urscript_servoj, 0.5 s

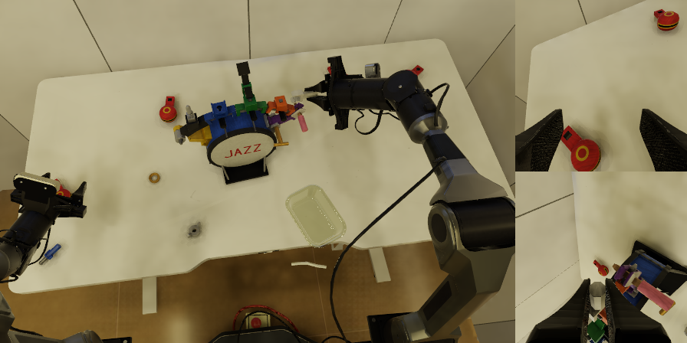R joints 2 108 -86 51 45 40, 483 -167 205, 53 58 -62, -70 -12 -70, 14. L joints 31 94 -29 56 -42 -13, 362 393 96, 86 -10 -51, -24 -94 -24, 73. Camera -7 -15 868, 43 -3 -90, -7 -100 -1
servoj([0.0406, 1.8808, -1.4946, 0.8936, 0.7780, 0.6961]) # right
rq_move(220) # right
servoj([0.5396, 1.6432, -0.5005, 0.9698, -0.7268, -0.2204]) # left
rq_move(69) # left

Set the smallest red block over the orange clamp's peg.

rq_move(255) # right
servoj([0.6269, 1.6674, -0.4446, 0.9284, -0.6523, -0.3635]) # left
rq_move(67) # left
